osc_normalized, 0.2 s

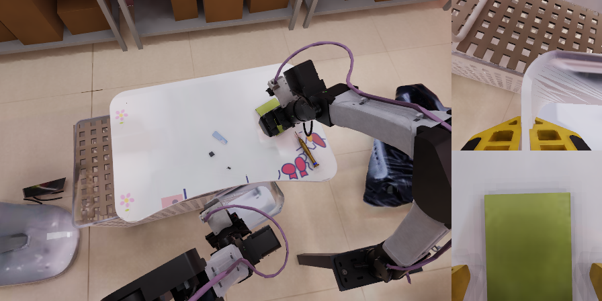R 428 -186 27, 40 15 -90, 36 -93 0, 94. L 200 39 -61, 69 12 -71, 33 -93 17, 2. Camera 100 45 714, 35 -7 -93, -21 -98 0

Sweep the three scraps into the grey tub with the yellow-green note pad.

[0.002, 0.002, -0.037, -0.008, 0.006, 0.013, -1.00, 0.000, 0.000, 0.000, 0.000, 0.000, 0.000, 1.00]
